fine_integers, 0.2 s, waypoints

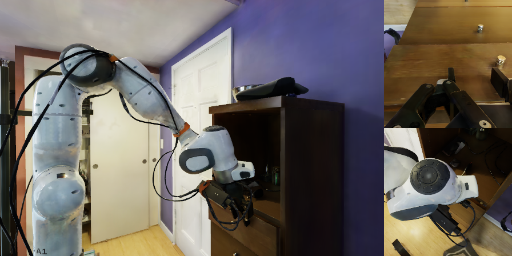R 547 -113 186, 37 4 -93, -7 100 2, 50. Camera 100 -621 511, 45 90 -1, 90 -45 0
54734,-11265,18639,-878,27549,466,4953

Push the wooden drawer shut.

55921,-11507,18247,-802,27589,139,4981
